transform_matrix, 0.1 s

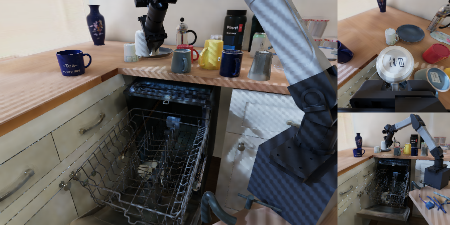R 587 25 100, 71 -19 -68, -23 -97 3, 13. Camera -104 424 261, 72 -50 -47, -57 -82 0
matrix: 0.668 -0.227 0.709 0.587 -0.133 -0.973 -0.186 0.025 0.732 0.030 -0.680 0.100; gripper: 0.013

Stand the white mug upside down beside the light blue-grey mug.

matrix: 0.701 -0.209 0.681 0.617 -0.136 -0.978 -0.161 -0.016 0.700 0.020 -0.714 0.054; gripper: 0.000
